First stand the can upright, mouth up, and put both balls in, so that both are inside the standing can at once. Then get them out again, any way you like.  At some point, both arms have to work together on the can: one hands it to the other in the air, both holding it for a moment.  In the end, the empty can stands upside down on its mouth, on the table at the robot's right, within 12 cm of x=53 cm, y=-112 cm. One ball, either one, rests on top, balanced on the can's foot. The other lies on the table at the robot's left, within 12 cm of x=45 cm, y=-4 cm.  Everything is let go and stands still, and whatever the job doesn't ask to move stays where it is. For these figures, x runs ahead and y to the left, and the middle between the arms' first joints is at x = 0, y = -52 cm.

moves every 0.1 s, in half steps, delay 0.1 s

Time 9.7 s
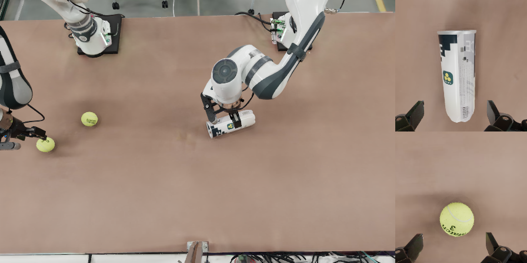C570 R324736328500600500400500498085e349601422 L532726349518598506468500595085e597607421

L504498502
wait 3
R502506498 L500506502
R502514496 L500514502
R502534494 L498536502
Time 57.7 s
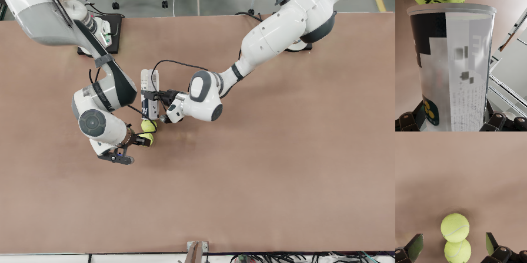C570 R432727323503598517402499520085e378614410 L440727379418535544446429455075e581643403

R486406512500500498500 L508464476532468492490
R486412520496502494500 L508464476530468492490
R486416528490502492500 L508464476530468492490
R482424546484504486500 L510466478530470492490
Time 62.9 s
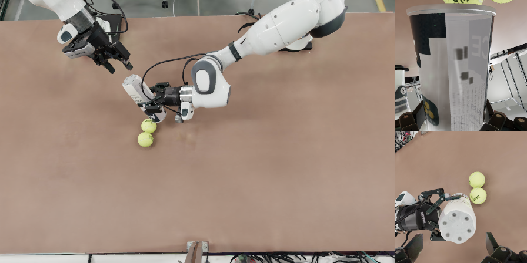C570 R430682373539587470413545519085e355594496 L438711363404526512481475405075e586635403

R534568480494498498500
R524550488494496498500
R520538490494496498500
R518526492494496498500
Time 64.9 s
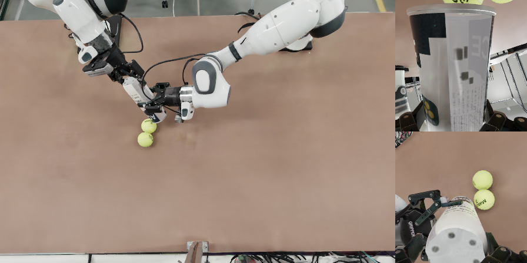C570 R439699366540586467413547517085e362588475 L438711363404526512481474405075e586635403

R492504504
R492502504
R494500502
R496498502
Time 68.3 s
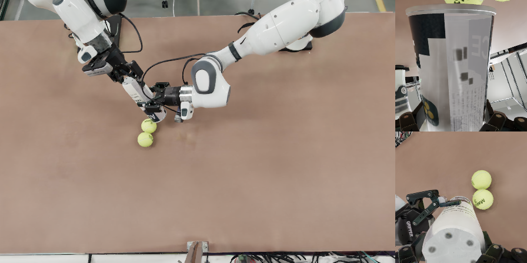C570 R438699367540586467413547517074e361589475 L437711363404525513480474405077e586635403

L502500500500500500506
R500506500 L498496504
R500510498 L494492508
R500512498 L494492508
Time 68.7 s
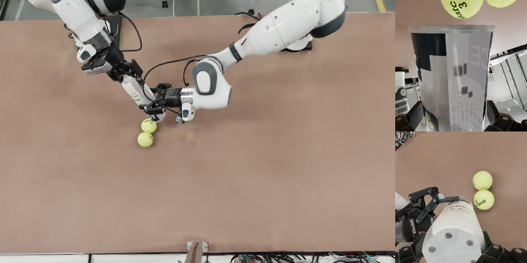C570 R438698367540585467413547516074e361589476 L438712362404526512481474405085e587636403

R500512498 L494492508
R500510498 L496494506
R500510498 L498496504
R502508498
R496508498 L508498500
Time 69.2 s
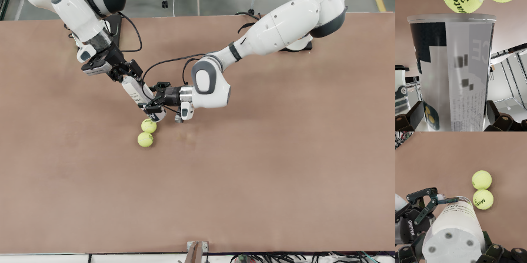C570 R437699367540586467413547517074e361589476 L438711363404525513480474405085e587635403

R488506500 L516494498
R466502502 L532486496
R446500506 L548478496498500498500
R426498502502498504490 L556476496492504496500
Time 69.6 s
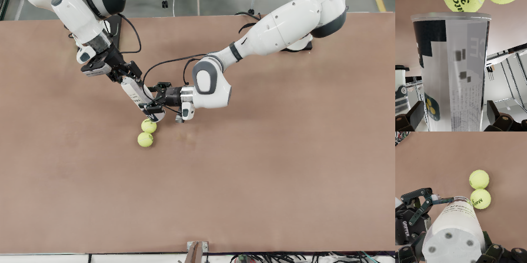C570 R436700367539586468413546518074e361589476 L438711363404525513481475405085e587635403

R414494503502494506490 L558476498486510494500
R408490493506490510490 L544486502478516490500
R406490483506488514490 L532496504472518486500
R406492473508486518490 L520508502470520484500
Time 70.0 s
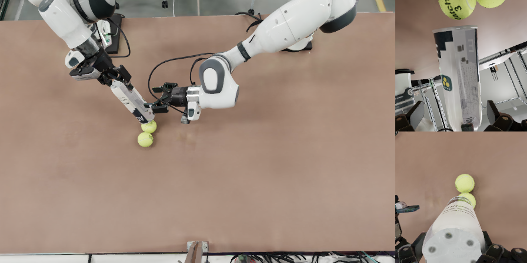C570 R425703366537588471411543518074e359589477 L445709362405528514477470407085e592631403

R412494465510484520490 L512512502468522482500
R418494457510484520490 L506514500468522482500
R422496451510484518490 L502512496466520482500
R424502445512484518490 L498506490466520484500
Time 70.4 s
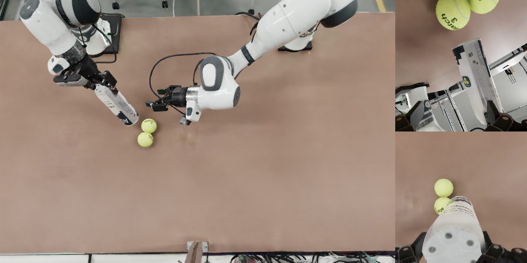C570 R408703362527594478406531514074e360589477 L448712363411540520462457418085e590628405

R424508443514482520490 L496504488466520484500
R424510439514482520490 L496504486466520484500
R426512438514482520490 L496504486466520484500
R426512438516482520490 L496504486466522484500
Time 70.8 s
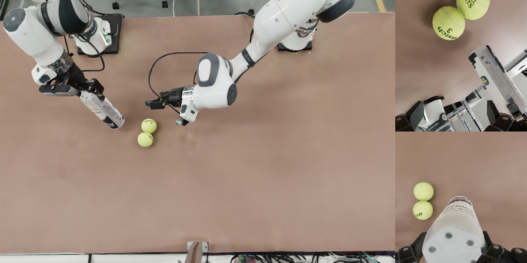C570 R395705356518597486402519510074e361588470 L449714362417552522449448431085e587626408

R426510438516484520490 L496504486466522484500
R426510438514484520490 L496504486466522486500
R426510438514484518490 L496504486466520486500
R428510438512484516490 L496506488466522486500
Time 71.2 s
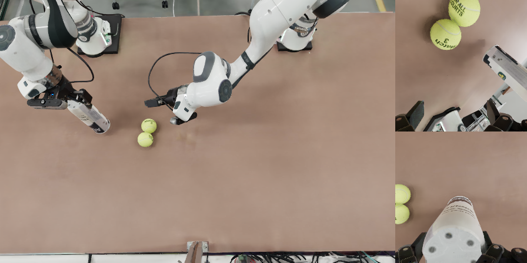C570 R382707349507600494400507505074e361588460 L449717362425562521438442447085e583625411

R426510438512486512490 L496506488466522484500
R426510438508488508490 L496504488466522484500
R424510437506490504490 L496502486466522484500
R424510437502492502490 L496502488466522484500
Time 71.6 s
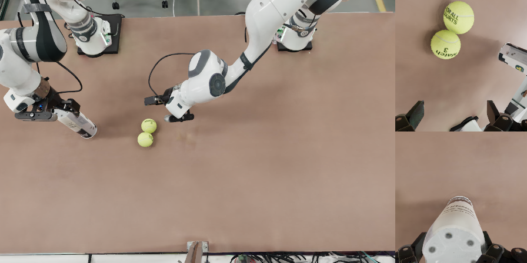C570 R371709344501600499400501501074e360589452 L450719361431570519429441462085e580625414

R424508439502494502490 L496502488466522484500
R432514444 L496504488466522484500
R438518446 L496504488466522484500
R458524454 L496504488466522484500
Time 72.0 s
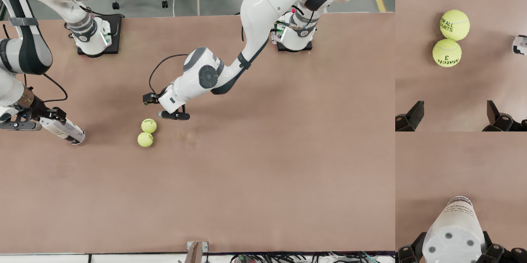C570 R358711337500600500400500500074e358591444 L450722360440579513421442481085e577625417

R472528460500494500490 L496502486466522484500
R490524468498494500490 L496502486464522484500
R500516474498494500490 L494502484464522484500
R506506476496494500490 L494500486464522486500
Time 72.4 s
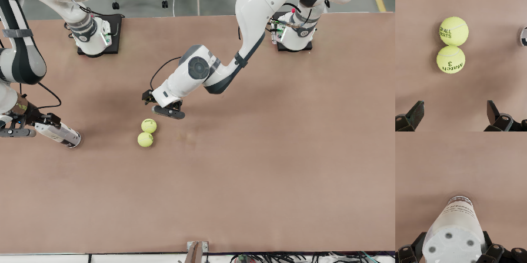C570 R351716334500600502400500500074e357593438 L451725359449586506414449502085e573625420

R506500478496494500490 L494500486464522486500
R506496476494494500490 L494500484462522486500
R506496478494494500490 L496502484462524486500
R506496478494494500490 L496502486462524484500
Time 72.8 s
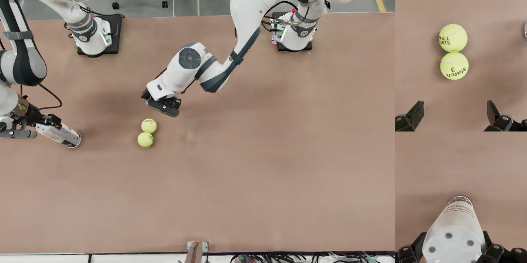C570 R351717333500600503400500500074e356593437 L451727359456590497411457517085e570625423

R506496478496494500490 L496502488462524484500
R506496482 L498504488462524484500
R508498486 L498506490462524484500
R508502492 L494510488464522486500
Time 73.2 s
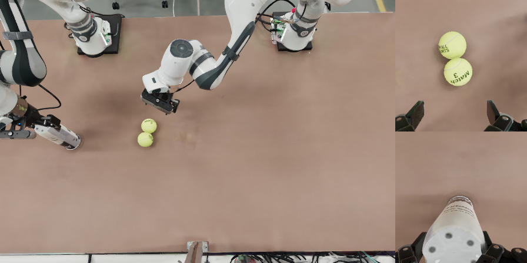C570 R350716332500600501400500498074e356593437 L451728357463592486411469534085e567625427

R508502496 L490514488468522486500
R504502500 L480522486474516490500
L472528482480512494500
L468528480484508498500
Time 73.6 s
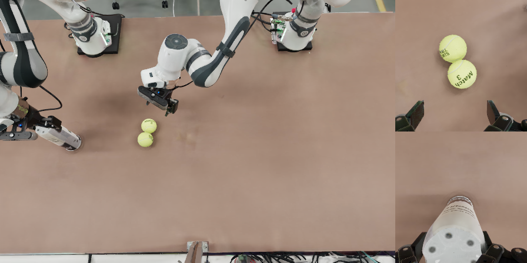C570 R351716330500600501400500497074e357593436 L452731357468592476414482547085e564626431

L466520478488506500500
L464514478490504500500
L464508478492504500500
L462506480492502500500
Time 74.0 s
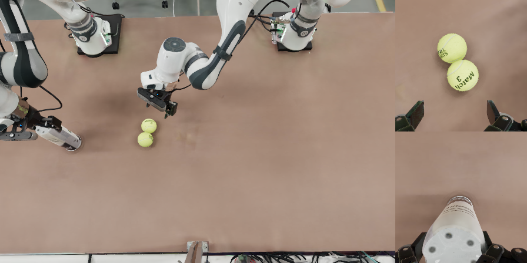C570 R351716330500600501400500497074e357593436 L451735356469591474414485550085e562629431

L464508482494502500500
L464510484494502500500
L468508486
L470506486
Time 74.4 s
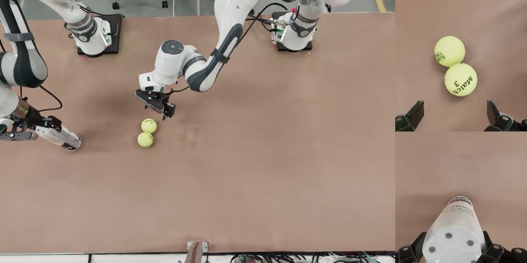C570 R351716330500600501400500497074e357593436 L448737355468591473415485550085e560632430

L474502488
L478498490
L480496492
L482494492
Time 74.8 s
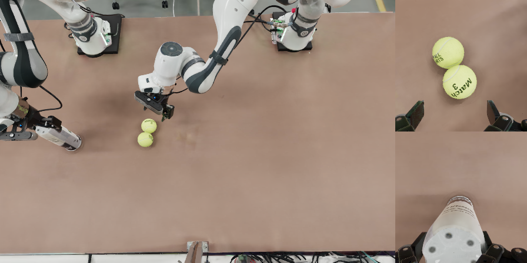C570 R351716330500600501400500497074e357593436 L447738354468591473415485550085e559634430

L482494492
L482494492
L484496494
L488498496
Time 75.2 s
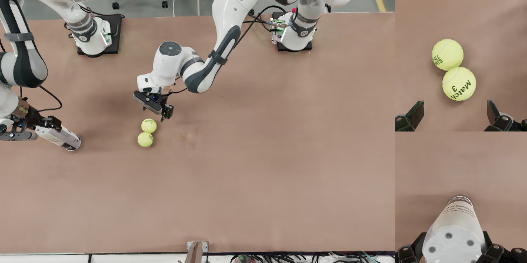C570 R351716330500600501400500497074e357593436 L446738353468591472415486551085e559634430

L492502498
hold
hold
hold
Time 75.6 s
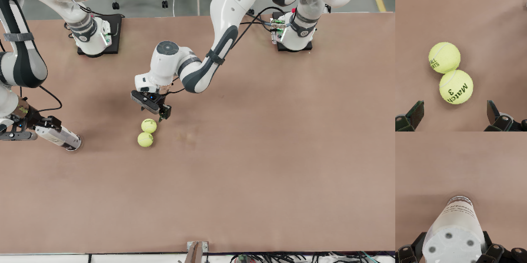C570 R351716330500600501400500497075e357593436 L444738353468590471415487551085e557636430

L504498502
L502496502
L502498502
L502498502
L502498502
L502498502
L502498502
R502504502 L498502500
R502504502 L496508496
R502510502 L486524486
R502514502 L478542478
R502518502 L466566470
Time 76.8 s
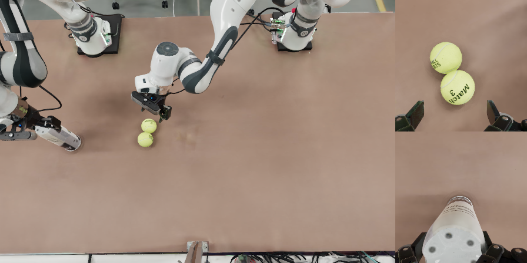C570 R351716330500600500400500497075e357593436 L445738352469591471415487551085e557636430

R502522502 L458584466
R502522500 L456588468
R502520496 L454584470
R502518494 L462564476
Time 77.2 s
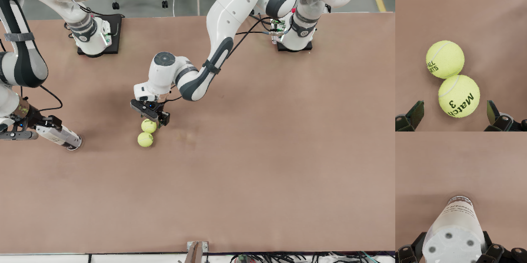C570 R351717331500600501400500497075e357593436 L442749349470591471414488550085e554647428

R502516492 L468542480
R502514492498502500514 L476522486
R502514492498502500511 L482508490
R502514494498502500511 L488502494
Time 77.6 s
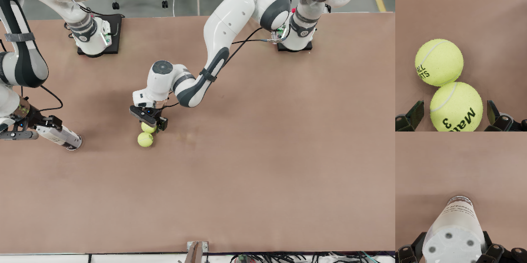C570 R351717331500600501400500497075e357593436 L439755347470591471414487550085e553657426

R502512494500502500507 L492502498
R502508496 L494504500
R502504498 L494506500
L494506500
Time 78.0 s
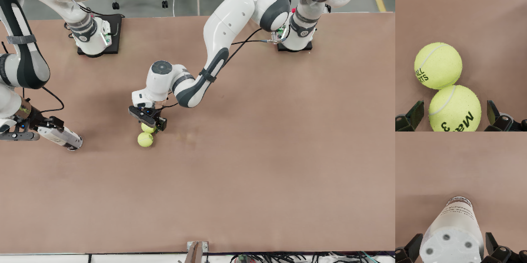C570 R351720331500600500400500497085e356594435 L438755346469590471414487550085e552659426

R502496496 L496506500
R502496496 L496504498
R502496496
R502496496
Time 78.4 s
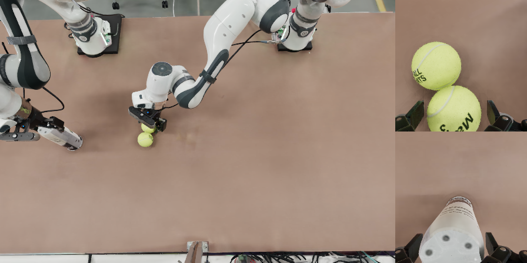C570 R351720331500600500400500498085e356594435 L437756346468591472415486551085e553660426

R502496498
hold
R500488500
R500480502
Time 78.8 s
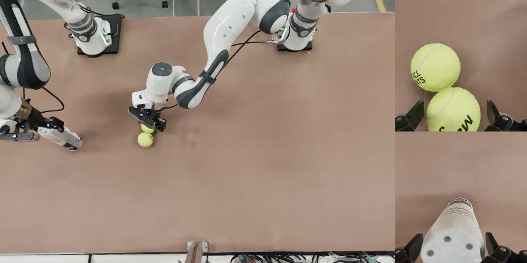C570 R351719331500600500400500498085e356594435 L437756346468590472415486551085e553661425

R500458502
R500438506
R500424510
R500422514
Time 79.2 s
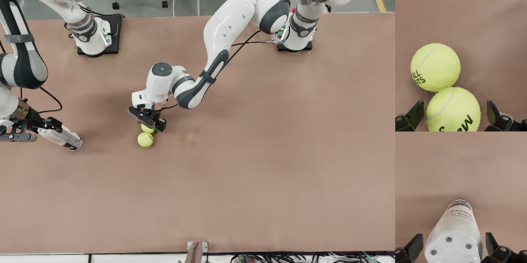C570 R351715329500600499400500498085e357594436 L437756346468590472415486551085e553661425

R500430518
R500442520
R500462520
R500470518
